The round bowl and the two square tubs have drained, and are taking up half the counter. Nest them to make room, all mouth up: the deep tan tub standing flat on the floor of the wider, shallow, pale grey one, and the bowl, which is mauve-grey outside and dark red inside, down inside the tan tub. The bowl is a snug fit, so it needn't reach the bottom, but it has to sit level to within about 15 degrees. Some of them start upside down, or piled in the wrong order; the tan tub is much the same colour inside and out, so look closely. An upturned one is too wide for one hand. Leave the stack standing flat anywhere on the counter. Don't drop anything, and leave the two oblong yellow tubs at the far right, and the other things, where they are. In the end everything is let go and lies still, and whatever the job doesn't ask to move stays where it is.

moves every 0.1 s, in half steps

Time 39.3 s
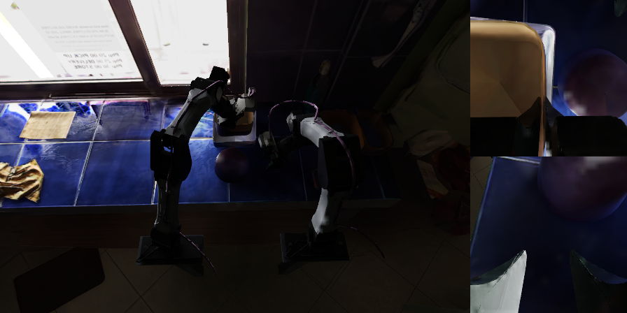C562 R523727364421558481477502597047 L497710395557582505506502400002

L515490489504508492498
L515488489504508492498
L515486489504508492498
L515482491504508492498
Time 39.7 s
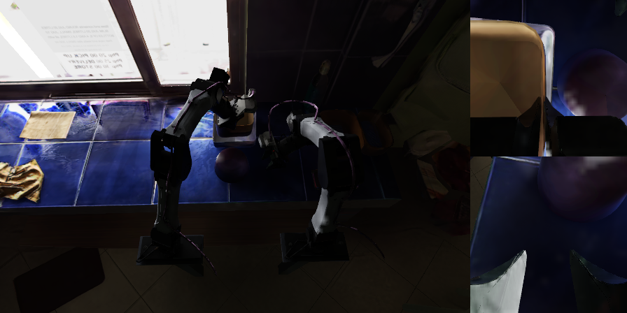C562 R523727364421558481477502597047 L498712394558582504505502400002

L513480491504506494498
L510480493504504494498
L506480494
L502482498
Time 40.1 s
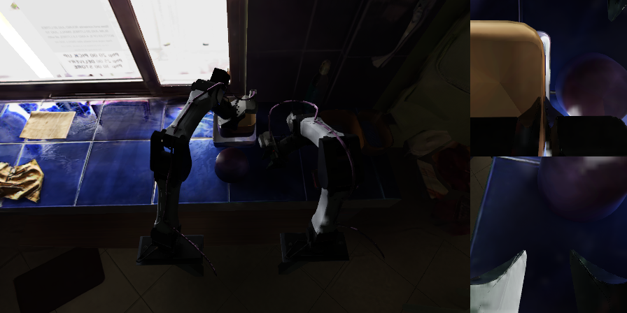C562 R523727364421558481477502597047 L499710393560580504503503400002

L500486500
L498494500
hold
hold
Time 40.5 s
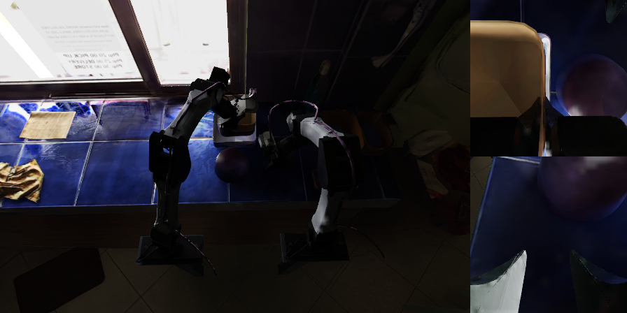C562 R523727364421558481477502597047 L499709393560580505502504400002

hold
L502524500502498502498
L504544498502496504498
L500560492498496504498
L496558492496496506498
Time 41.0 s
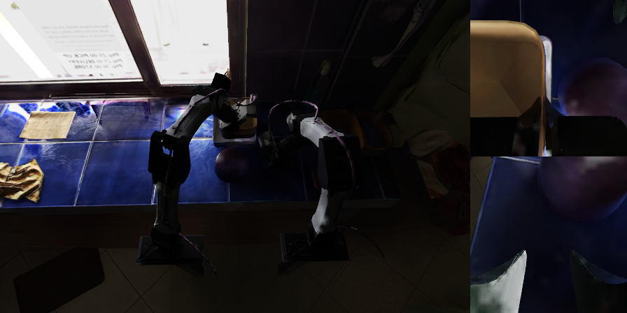C562 R523727364421558481477502597047 L501714393561579506502506400002

L492548496498494506498
L494538500498494504498
L492528500498494506498
L494522500498496506498
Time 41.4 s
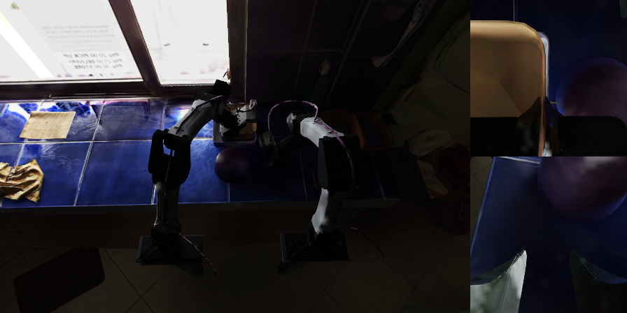C562 R523727364421558481477502597047 L501721393561579505502505400002

L494522502500496504498
L494526502500496504498
L494526500498496506498
L494522500498496506498
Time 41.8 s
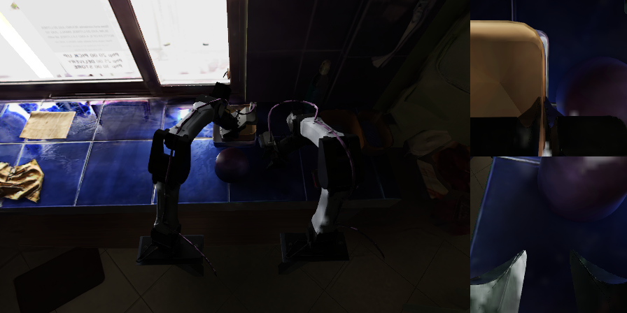C562 R523727364421558481477502597047 L501724392561579506502505400002

L494522502498496506498
L494522500498496506498
L494518502498496506498
L494516502498496506498
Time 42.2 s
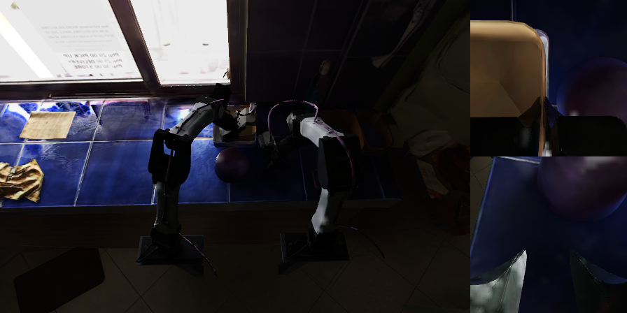C562 R523727364421558481477502597047 L501725393561579506502506400002

L494514502498496506498
L494514502498496506498
L494514502498496506498
L496512502498496504498
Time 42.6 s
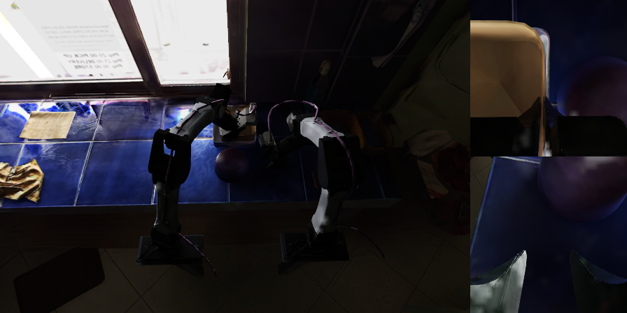C562 R523727364421558481477502597047 L500725393560580507503506400002

L496512500
L498510500
L498510498
L500508500
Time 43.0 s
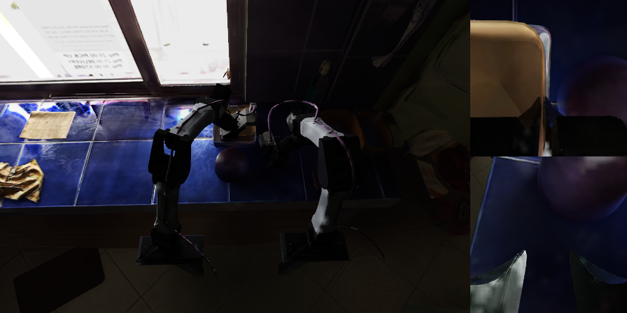C562 R523727364421558481477502597047 L500726393559580507504506400002

L500506500
L500506500
L500506500
L500506500
L500506500
L500506500
L500506500
L500504500
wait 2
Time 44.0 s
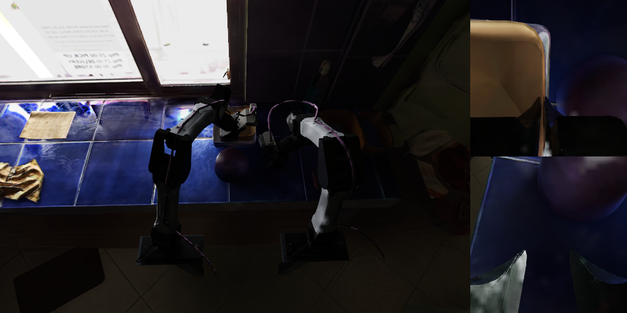C562 R523727364421558481477502597047 L500727393559580507504505400002

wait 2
L500500500500500500514
L500500500500500500514
L500500500500500500511
hold
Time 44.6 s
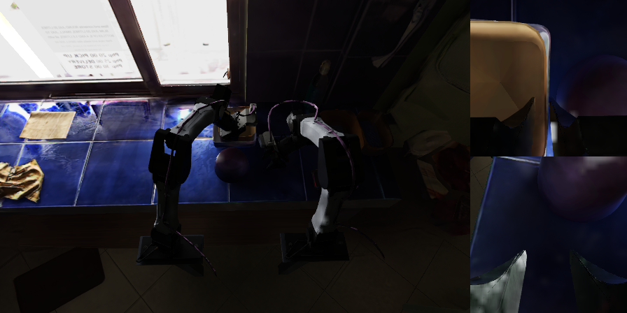C562 R523727364421558481477502597047 L500727393559580507504505400015

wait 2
L500470500
L500440498
L504434504
L503414512508500494540
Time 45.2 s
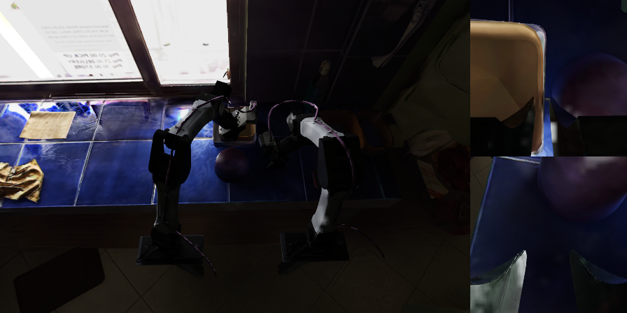C562 R523727364421558481477502597047 L499722391558581504504502400024

L498404502506498492540
L494388498509498488540
L498400502511498487530
L489392489513496477521
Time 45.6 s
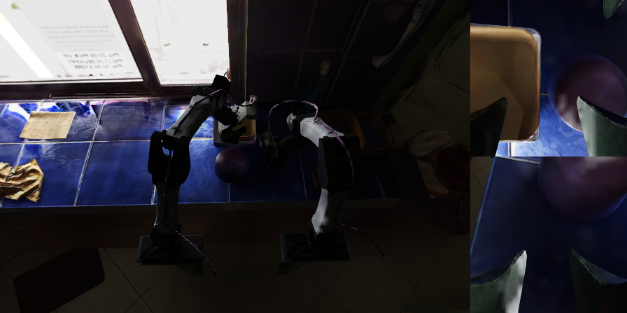C562 R523727364421558481477502597047 L499716390559581503504500400077

L473386479514492469507
L458382464510490462500
L468410468506492470500
L468444458504494464500
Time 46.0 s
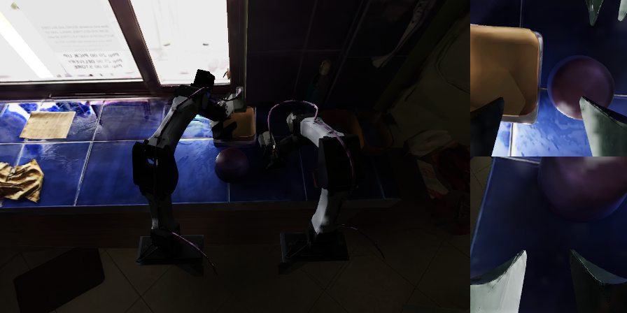C562 R523727364421558481477502597047 L494701387570570511509506401084

L463472446502492456500
R491502510502500494500 L449498435496490454500
R483504519503498488500 L452504433499490452500
R479504523503498484500 L467510438498494456500
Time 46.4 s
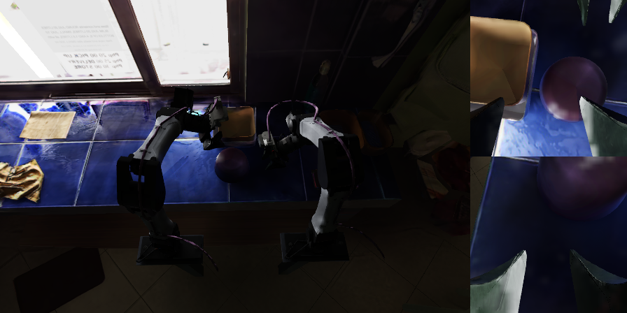C562 R523727364422560481478502597047 L486705381582554518517507402084

R474502531505498484500 L473524440496496462500
R476506533505498482500 L475534449496498464500
R476510535503498482500 L473542450496496464500
R480514529501498484500 L480526459498498472500
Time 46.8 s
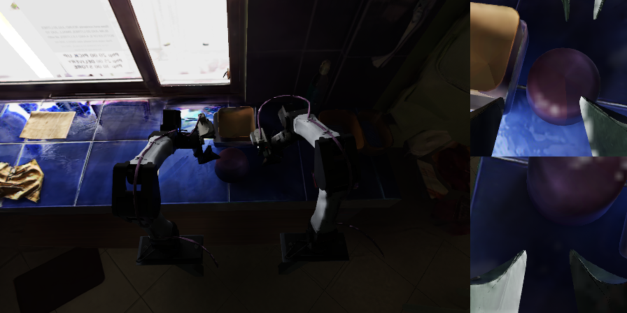C562 R519726368427565482476500597047 L481715374589540521521503402084

R483518527501500484500 L484528459495500476500
R480518529501500484500 L486534467501500476500
R476514533501498482500 L482548469499498478500
R478516529501498484500 L484546469493498482500
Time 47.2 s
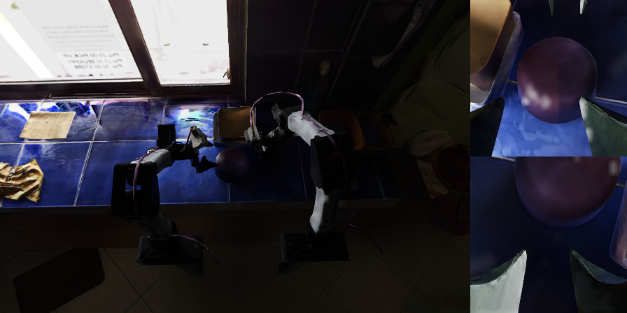C562 R517727370430570482476501597047 L479721371592531523522506403084

R483516525501498486500 L488546471489498483500
R485516521501500488500 L487538475493498484500
R485516523501498488500 L487536475491498483500
R485516519501498490500 L489532477491498485500
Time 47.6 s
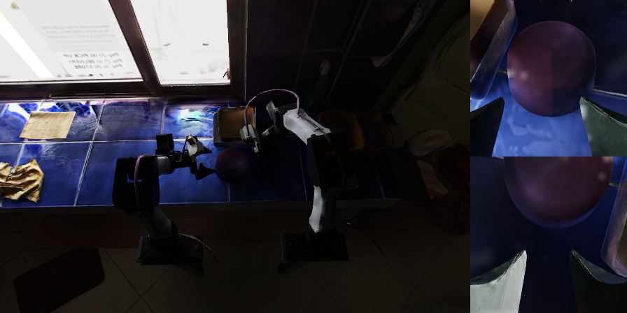C562 R515727373434573483475500597047 L477730369594525524524503403084

R487514517501498490500 L491524479491500487500
R489514513498500492500 L493518482493500490500
R487514515498500492500 L493514486494500492500
R487514513498498492500 L493514486494500492500
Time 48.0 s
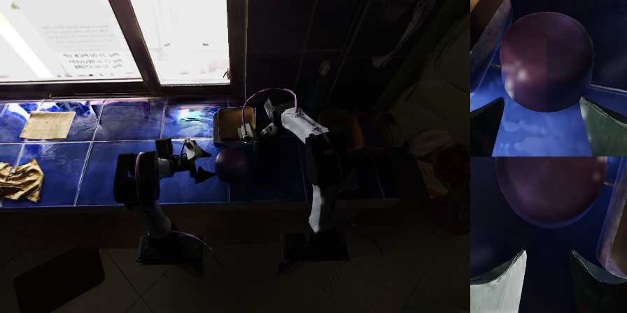C562 R514727375436575483475500597047 L476733367595522524524501403084

R487514511498498492500 L493516488494498492500
R487514511498498492500 L493516488496498492500
R489514511498498494500 L493512486492498494500
R491514510 L495506488492500494500
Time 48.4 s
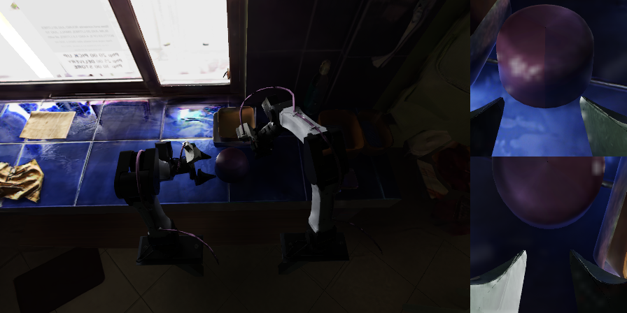C562 R513727375437576483475501597047 L475736366595520524524501403084

R492514508 L494500492494500496500
R492514508 L494498492494500496500
R492512508 L494496496
R494512504 L494496498
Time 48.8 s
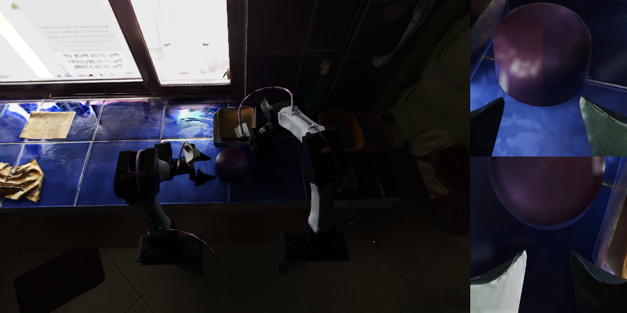C562 R513729376438577482474502597047 L475736366595520524525498403084

R496506502 L496496498
hold
hold
hold
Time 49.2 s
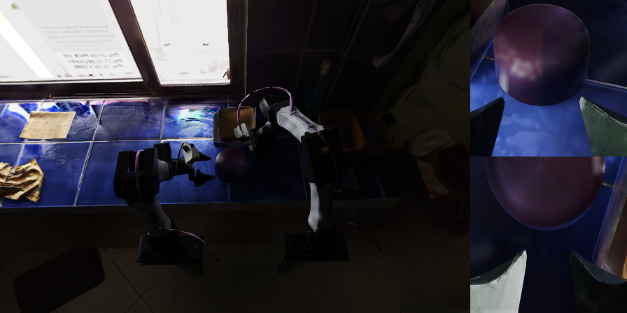C562 R512729376439577482474502597047 L475736365595519524524498403084

hold
hold
R492508498 L502516500
R484516495 L502532500
R480518491 L510538499
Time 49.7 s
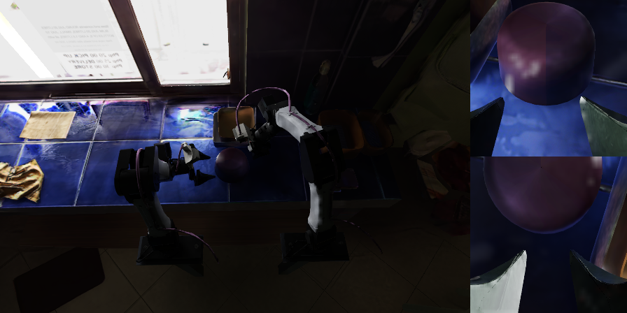C562 R511729377439577483474501596047 L475737367595518524524501403084

R481518485 L518536493492498500500
R483520481 L524522495490498499500
R483524479494502498500 L530520492484498499500
R485524477494502498500 L526518493482498501500
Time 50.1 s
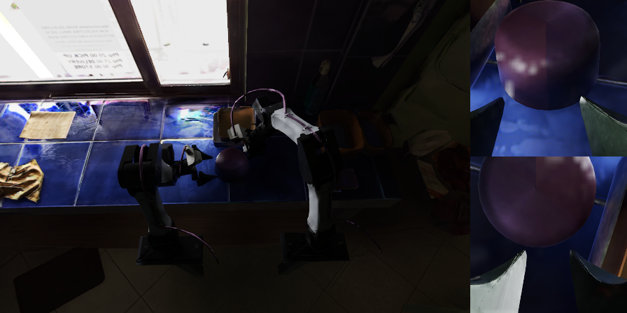C562 R506730377438577484473499596047 L477739367596516524524505403084

R489524475492502496500 L520518493482496501500
R493522478492502496500 L516516497486496503500
R497520482494502498500 L512516497488496503500
R497522482494502498500 L512516499490496503500
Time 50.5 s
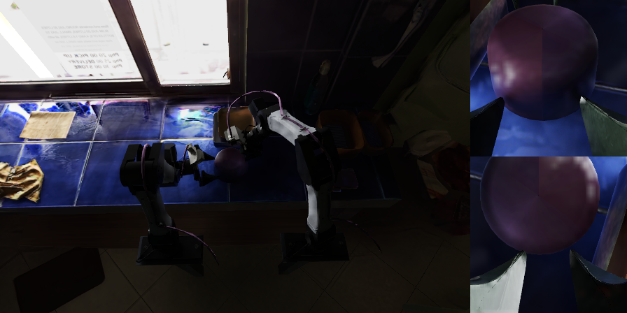C562 R503731376439577484473499596047 L479740367596517524524501403084

R495522480494502498500 L512516501492496504500
R493520480494502498500 L514516499492496504500
R495518480492500498500 L512516499492496504500
R495516480492500500500 L510516495492498504500
